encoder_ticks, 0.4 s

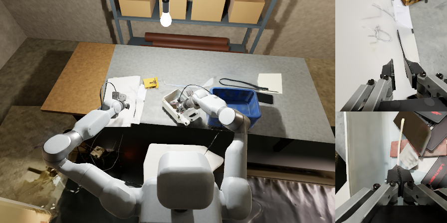R joints 37 81 -114 50 132 -37 -27, 663 14 30, 11 49 -87, 55 -76 -36, 2. L joints -52 -30 98 -90 -120 31 -21, 650 351 139, 58 -6 -81, -9 -100 0, 18. Camera -115 38 1240, 55 2 -84, 3 -100 -1
2470,2969,747,2614,3554,1623,1742,2,1460,1703,3162,1019,686,2402,1807,18

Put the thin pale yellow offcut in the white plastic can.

2475,2970,747,2606,3552,1611,1735,0,1460,1703,3162,1019,686,2402,1807,19
